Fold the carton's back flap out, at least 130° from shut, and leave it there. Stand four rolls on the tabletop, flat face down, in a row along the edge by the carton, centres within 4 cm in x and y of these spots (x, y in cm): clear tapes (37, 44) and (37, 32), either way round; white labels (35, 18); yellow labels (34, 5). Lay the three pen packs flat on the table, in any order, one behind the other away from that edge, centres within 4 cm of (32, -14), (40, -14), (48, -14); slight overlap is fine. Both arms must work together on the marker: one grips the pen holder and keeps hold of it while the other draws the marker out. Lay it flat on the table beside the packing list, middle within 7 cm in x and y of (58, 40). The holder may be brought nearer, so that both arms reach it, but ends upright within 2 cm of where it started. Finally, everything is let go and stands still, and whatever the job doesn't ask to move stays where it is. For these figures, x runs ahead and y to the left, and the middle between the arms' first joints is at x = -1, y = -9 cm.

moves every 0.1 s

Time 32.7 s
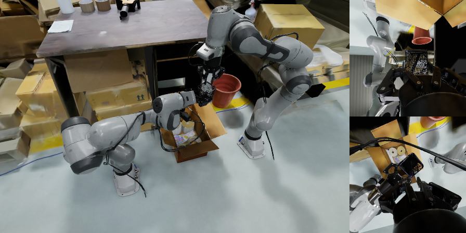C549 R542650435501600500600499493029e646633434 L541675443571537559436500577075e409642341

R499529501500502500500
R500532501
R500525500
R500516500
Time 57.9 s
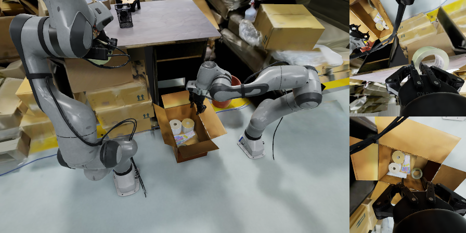C549 R528713443488599502551508414062e653638417 L425595428498579561400494504021e419645336

R473545502503499497500 L471454533505482492490
R475546502503499497500 L483473557502490495490
R475548501502499497500 L491487563
R481549501502499498500 L497504558496500500490
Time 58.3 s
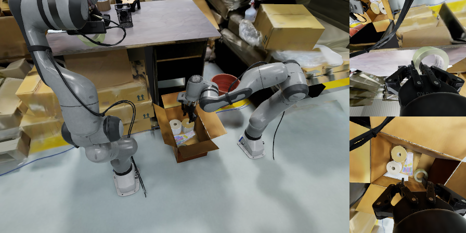C549 R518733443493600505553508416062e638635426 L418586452495579561400501491021e419637356

R487551500502499499500 L496511551494500500490
R492552500502498500500 L498514537493500500490
R494551500 L499514529494500500490
R496548502 L500511514496500500490
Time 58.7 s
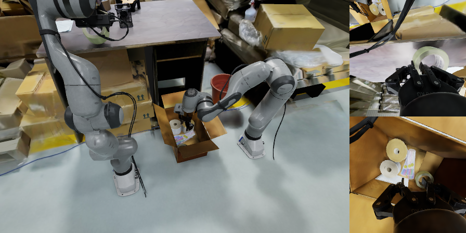C549 R515755442494600506555509417062e625635437 L416594468496585552400500491021e418634368

R496546502500499500500 L500508507
R497540502 L500505504
R496535503 L500505507
R498525504 L500505508
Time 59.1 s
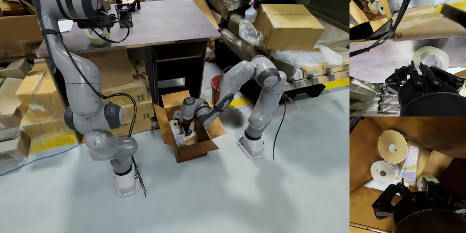C549 R514771443494600506556508418062e614638449 L416595471495585553400500491021e418634368

R498519501 L500506508
R499507501 L500505504
L500504502
R500499502 L501503500
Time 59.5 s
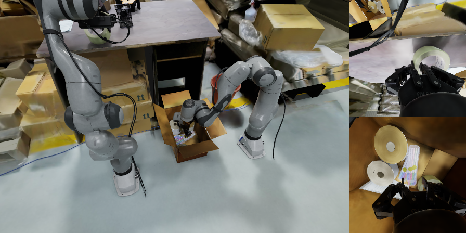C549 R513775443494600506556509418062e611640452 L416596473495585553400500491021e418634368

L501503500
L501503500
L501503500
L501503500
L501503500
L501503500
L501503500
R505503504502502498500 L500507503500500500514
R509506509504505495500 L500510506
R510516510505507494500 L500513508499500500511
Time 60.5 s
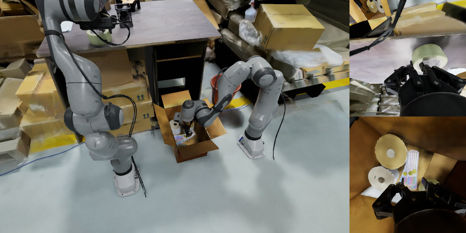C549 R517776446499599510552509415062e610641453 L416599475495585553400500490031e418634366

R507525508505506495500 L501508507500501500505
R502533505502503498500 L502503501
R498531503 L502501499
R497522500 L502491496501500500500
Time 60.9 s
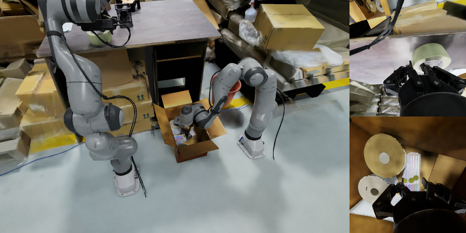C549 R518788447503599512549509413062e603645458 L416600476495585553400500491032e418634366

R498515499 L502482495503500500500
R498506499501500500494 L503475485504500501500
R498503501501500500494 L503473477505500501500
R498501501500500500460 L505480457506500501500
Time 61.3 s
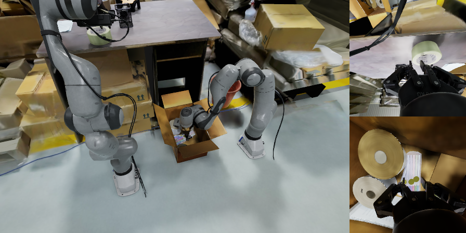C549 R518791447503599513549510413054e601647459 L416590469494580559400500490032e418635365

R499501500500500500460 L506489443505501501500
R499501499500500500460 L507500440504501500500
R499501499500500500460 L506504450503500500500
R500501500500500500460 L504506471
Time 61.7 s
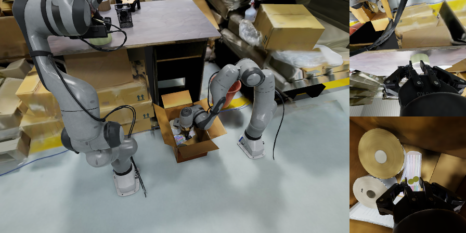C549 R518791447503599513549510413042e601647459 L418588447494577564400500490032e420639348

R500501500500500500460 L504503481
R500501500500500500460 L502502492
L502501497
L502501499
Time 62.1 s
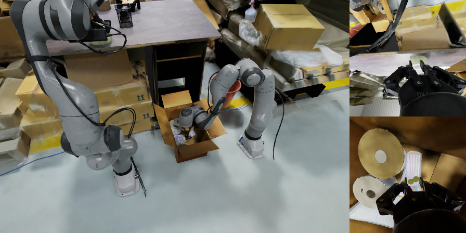C549 R518791447503599513549510413042e601647459 L418589444494577564400500490032e421640345

L503501498
L503501498
L502501498
L501500499
hold
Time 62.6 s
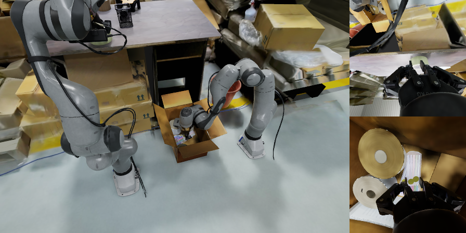C549 R518791447503599513549510413042e601646459 L419589444494577564400500491032e421640345

hold
R500489498
R500478497
R500455495
R502441493
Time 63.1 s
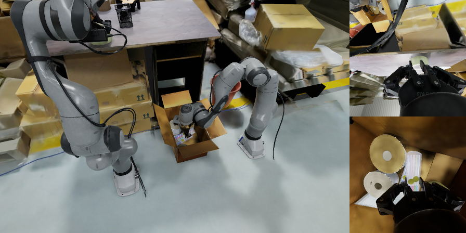C549 R517779446502599513549510413042e608642453 L419589444494577564400500491032e421640345

R503431494500502500490
R503428496500504500490
R502423499500505500490
R501420500499506500490
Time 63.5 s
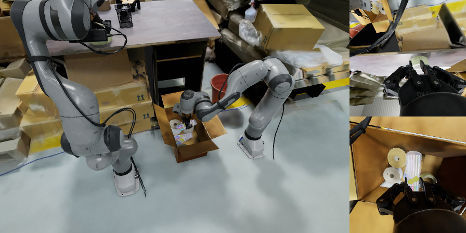C549 R517747445502599514543512410042e626635436 L419589444494577564400500491032e421641345

R505420500499506502490 L505508499499499499505
R509422501499506504490 L509515498498498499505
R518423500499506507490 L516526496496496499505
R524424498498506509490 L520532495496495498500
